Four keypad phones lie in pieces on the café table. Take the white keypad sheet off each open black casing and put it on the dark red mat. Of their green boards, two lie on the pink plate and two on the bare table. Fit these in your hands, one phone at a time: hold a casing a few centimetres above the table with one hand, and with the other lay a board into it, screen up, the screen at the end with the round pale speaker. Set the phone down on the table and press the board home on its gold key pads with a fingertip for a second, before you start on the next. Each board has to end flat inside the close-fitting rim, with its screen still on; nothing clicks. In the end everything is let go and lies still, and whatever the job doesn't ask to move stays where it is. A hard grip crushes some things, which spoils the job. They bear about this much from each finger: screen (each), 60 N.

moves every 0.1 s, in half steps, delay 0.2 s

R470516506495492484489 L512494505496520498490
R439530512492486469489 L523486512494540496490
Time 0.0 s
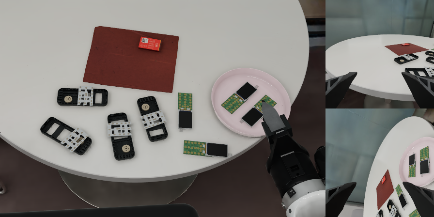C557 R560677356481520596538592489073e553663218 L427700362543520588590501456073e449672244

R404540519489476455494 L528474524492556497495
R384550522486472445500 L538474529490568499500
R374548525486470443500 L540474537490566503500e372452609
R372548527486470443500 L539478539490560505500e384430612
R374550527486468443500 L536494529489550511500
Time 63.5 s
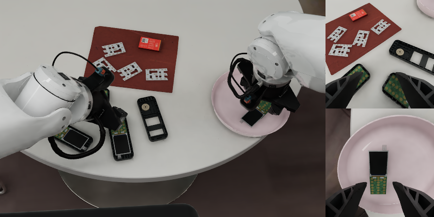C557 R573711386515598515430500571040e584599316 L491711382538578550574507433053e408635300

L573500455505438490500
L571502457505438490500e631578459
L571502457505438490500e643562458
L569504457503438490500
L562502466503452492500
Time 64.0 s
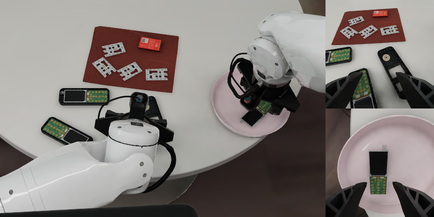C557 R573711386515598515430500571040e584599316 L504711373501572570600504495054e433657290

L552498476502462494500
L527498488500480498500e561500482
L516498495e527504486
L502504498
hold
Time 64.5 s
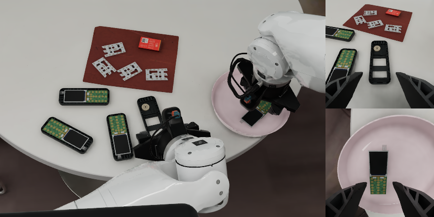C557 R573711386515598515430500571040e584599316 L514711367479570568596500528054e458661285

hold
L504498500
hold
hold
hold
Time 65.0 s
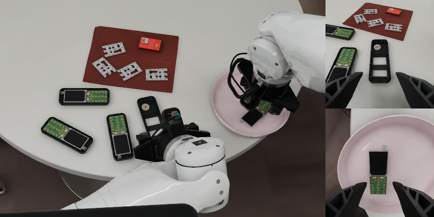C557 R573711386515598515430500571040e584599316 L514711367479571568596500529054e459661284

hold
R500514496 L500514500
R502526494 L500528498
R502528496 L498532496
R500524500 L500526498
R498516500 L500516498e511506485
R496508500 L500508498e511508483
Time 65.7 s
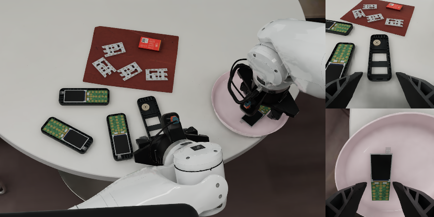C557 R574715385515598515430500571040e583601316 L514716367480571568596500529054e459662283

R496502502 L502508496
R496502502
hold
R498500502
R498500500500498500486 L500498500500500500476
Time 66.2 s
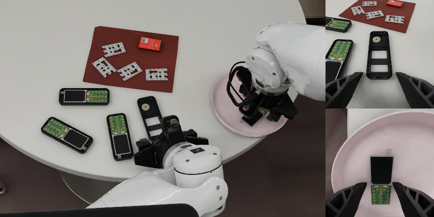C557 R574717385515598515430500571040e582603317 L514718367480571568596500529054e461663281

R498500500500498500486 L500498500500500500476
R498500500500498500493 L500498500500500500487e505504488
R498500500500498500494 L498498500500500500489e505504488
R498500500500500500494 L502502496498500498489
R500500500500500500494 L500500500500500500489
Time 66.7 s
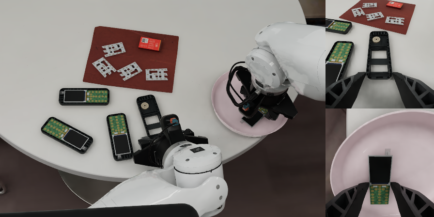C557 R574717385515598515429500571032e582603317 L514718367479570568596500529043e461663281

R500500500500500500504
hold
hold
hold
hold
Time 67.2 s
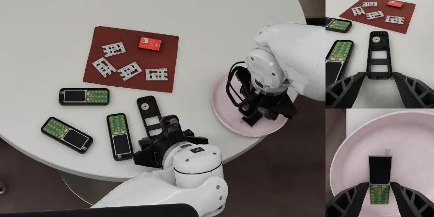C557 R574717385515598515429500571032e582602317 L514718367479571568596500529043e461663280

hold
R498484498500498500500 L492488499500502500490
R494470498500494500500 L482476499500506500490
R470458496498468498500 L462472499500534500490
R447454488498444496500 L448472500500558500490
R429464485498432496500 L436484502502566502490e339504481
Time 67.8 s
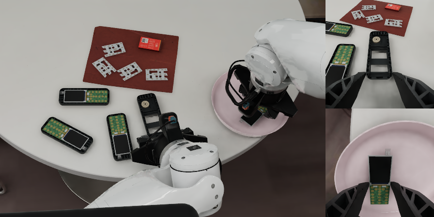C557 R572714385514598515428500569032e583601316 L513715367482571568597500526043e459664280

R427476483498428496500 L446492502502570502490e346480489
R425482481498426494500 L446498500502570502490
R425482483498428494500 L443494506504570504490
R423482485496428496500e492488503 L443494510504570506490
R425482483496428496500e490492503 L445492512504570506490
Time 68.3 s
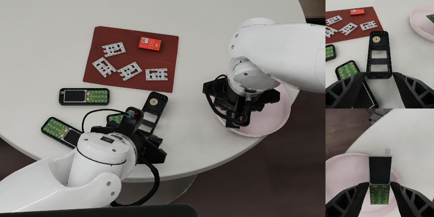C557 R553707379507598519400506507032e582591316 L505711365533571563590497457043e419659279

R421484484498428496500 L443492516504570504490
R423484485498426494500 L445492516504570504490e465428542
R423482485498426496500 L449494516504570506490e491442545
R425482485498428496500 L455494515502570504490
R425484485498428494500 L465494516502554502490
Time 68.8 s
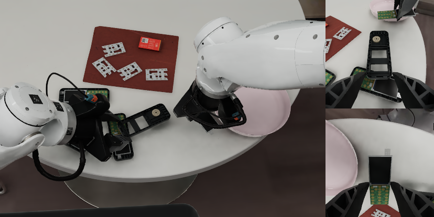C557 R533703374498598518419509441032e576588318 L496709364565570529542499409043e401640290

R423484485498428494500 L477494514504540502490
R423484489498428494500 L489498507502520502490
R423484489498426494500 L497498508
R424496491500436494500
R426508493500448496500
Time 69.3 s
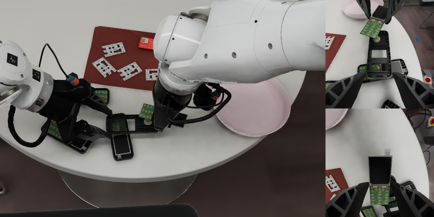C557 R513700369492599511475508404032e564583322 L490708366571571504505500400043e406633299

R448514494500470498500
R472516500500490498500
R488510503
R494502504
R498498504
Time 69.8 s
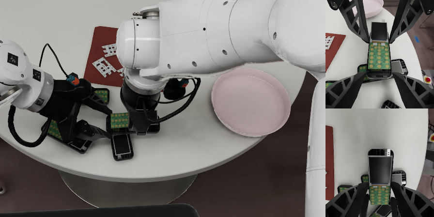C557 R500702367492599508506508400032e551583324 L490708366571571504505500400043e406632300

R498498504
R498498504
R498498504
R498500502
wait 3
R500506500
R500510500502502500500
R500512500
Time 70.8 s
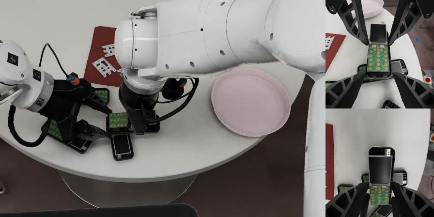C557 R500702367492599508506508401032e550584324 L490708366571571504505500400043e406632300

R500512496
R500508496
R500504496
R500502494
R501502492
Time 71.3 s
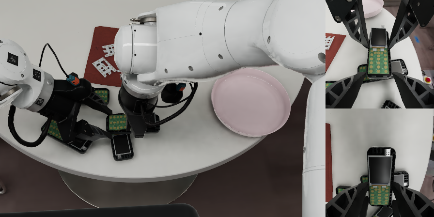C557 R499704367492599509506509401032e550585325 L490708366571571504505500400043e406632300

R500502496492502499500
R500502498484504499500
R496504502488502499500
R494504504492502499500
R494502502
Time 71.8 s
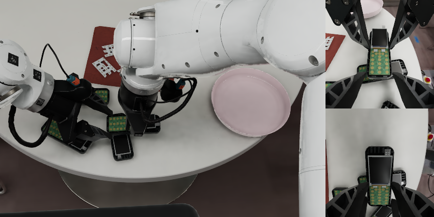C557 R499704367492600503504503400032e548586325 L490708366571571504505500400043e406632300

R494502500
R494500498
R494500498
R494500498
R496500498
R496500498
R496500498
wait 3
R496500500
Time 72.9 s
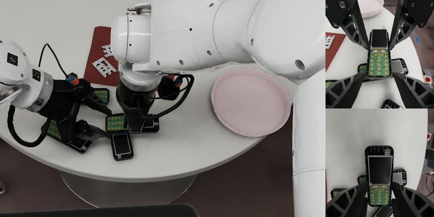C557 R499705367493600500504500400032e546588325 L490708366570571504506500400043e406632300

R494500500500498498500
R494500500
R494500500
R496500500 L504500500
L504498500
L506498500
L506498498
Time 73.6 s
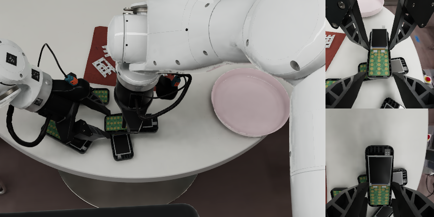C557 R498705367494600500504500400032e545588325 L489708366570571504506500400043e406632299

L506498498
L506498500
L506498500
L506498500
L506498498
L506498500
L506498500
L506498498
L506498500
R496502500 L506498500
R494502500500498502500 L506498498
R494502500 L506498498
R494500498 L506498498
R494500498 L506498498
R494500498 L506498498
R494500498 L506498498
R494500498 L506496498
R494500498 L506496498
R494500498 L506498498
R494500498 L506498498
R494500498 L508496499
R494500498 L508498499
R494500498 L506498498
R494500498 L506496498
R494500498 L508496499
R494500498 L506498498
R494500500 L506498498
R496500500 L506496498
R494500500 L508496499
R492500499 L508496499
R494500500 L508496499
R494500498 L508496499
R494500498 L508496499
R494500498 L508496499
R494500498 L508496499
R494500498 L508496499
R494500498 L508496499
R494500498 L508496499
R494500498 L508496499
R494500498 L508496499
R494500498 L508496499
R494500498 L508496499
R494500498 L508496499
R494500500 L508496499
R496500500 L508496499
R494500500 L508496499
R492500499 L508496499
R492500499 L508496499
R494500498 L510496499
R494500498 L510496497
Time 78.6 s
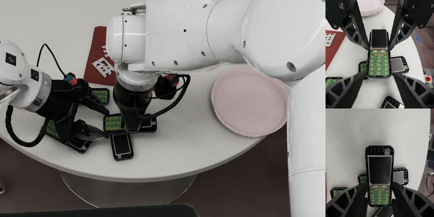C557 R497706367494600500504500400032e545588326 L489709366570571504506500400043e406632299

R494500498 L510496497
R494500498 L510496499
R494500498 L510496499
R494500498 L510496497
R494500498 L510496497
R494500498 L510496499
R494500498 L510496499
R494500498 L510496497
R494500498 L510496497
R494500498 L510496499
R494500498500498502514 L510496499
R494500498500498502508 L510496497
R504498500
R508498503 L496500502
R516490503 L496502502
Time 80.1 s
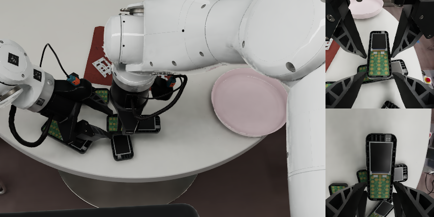C557 R495705367492600500505500400041e545588326 L491708366571571504505500400043e406632300

R522484504 L496502502
R548466499500502498533 L512506503500494502490
R573454493500502498533 L528510502500488502490
R593446488502502498519 L559520494500484500490
R604446481 L577530491498478500490
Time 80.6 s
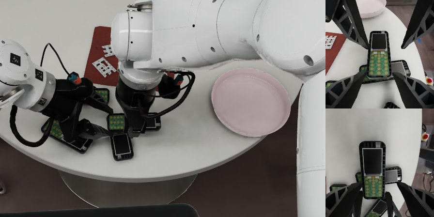C557 R500701365492600499506499400062e549584324 L492708367570571507509501400043e407633300

R585458484 L569536487498486500490
R563470490 L551538488498492500490
R532486496 L524534496
R518494503 L513524493
R510500505 L504512496
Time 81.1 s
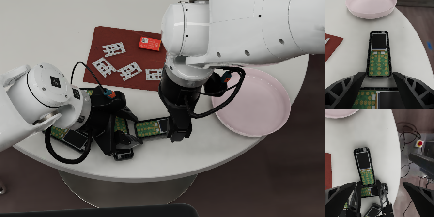C557 R517691360492600499505500400072e562572318 L506716367568572516522501403043e412639299

R510500505 L500508496
R510500503 L500504498500500500514
R510500503 L498506498500500500510
R508500503 L498506498500500500505
R504500502 L498504498
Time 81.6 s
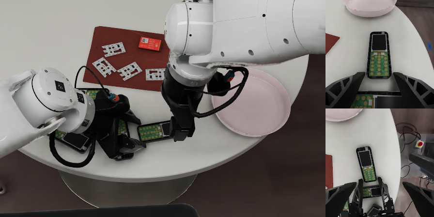C557 R518691361492600500505500400072e563572318 L507717366568571516523500403049e414640299

hold
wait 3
L500486500
L500472500
L502470504
L502480506
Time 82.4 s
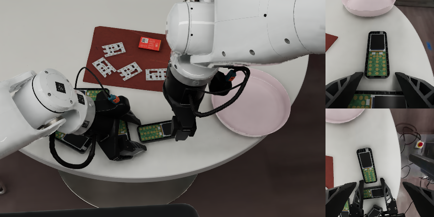C557 R519691361493600500505500400072e563572318 L507717366568572516523500403051e413641299

L508490507500500500460
L511494509500500500460
L516500507500500500463
L512506505500500500482
L508510503
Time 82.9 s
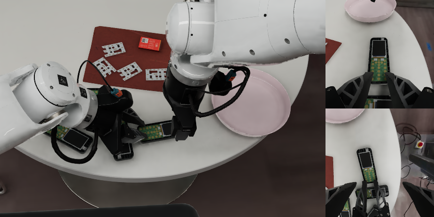C557 R519691361493600500505500400072e563572318 L509714367568572516523500403010e413639300

L504510500
L502512498
L500512498
L500512496
L500512496
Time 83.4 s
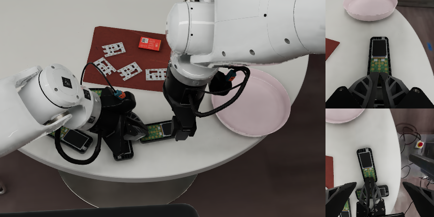C557 R519691361493600500505500400072e563572318 L510716367568572516523500403000e415640300

L498510496
L498510496
L498510496
L498510496
L496510496
L496510496
L496510496
L496510496
L496510496
L496510496
L496510496
L496510496
L496510496
L496496496
L496484496
L488472493
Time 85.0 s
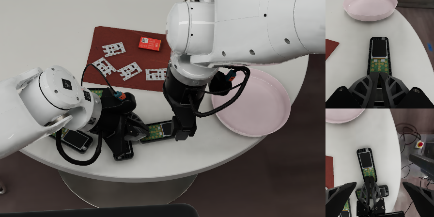C557 R519691361493600500505500400072e563572318 L510716367568571516523501403000e415640300

L482464495
L465438488500500498540
L451412479500500498540
L455420487502498500540
L465440490502500500540
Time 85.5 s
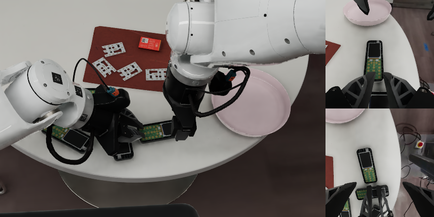C557 R519691361493600500505500400072e563572318 L506706363568572515522499402021e408637298

L482468495502500500529
L492488503502498500514e495504492
Le502510494
hold
hold
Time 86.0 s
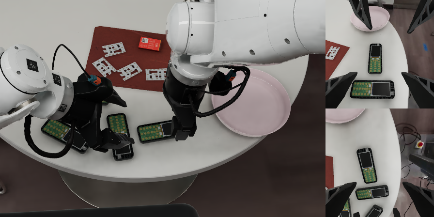C557 R519691361493600500505500400072e563572318 L500696361568572516523501403072e400633295

hold
hold
hold
hold
hold
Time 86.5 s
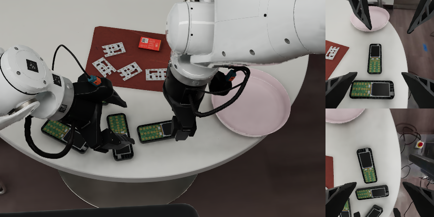C557 R519691361493600500505500400072e563572318 L500697361568571516523500403072e400634294

hold
hold
hold
hold
hold
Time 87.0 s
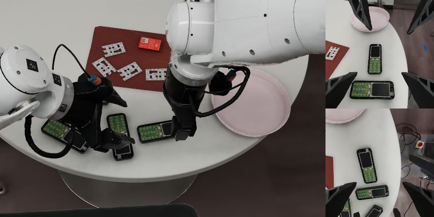C557 R519691361493600500505500400072e563572318 L500696361568571516523500403072e400634294

hold
hold
hold
hold
hold
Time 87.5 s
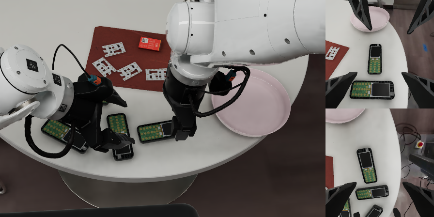C557 R519691361493600500505500400072e563572318 L500696361568571516523500403072e400634294

done
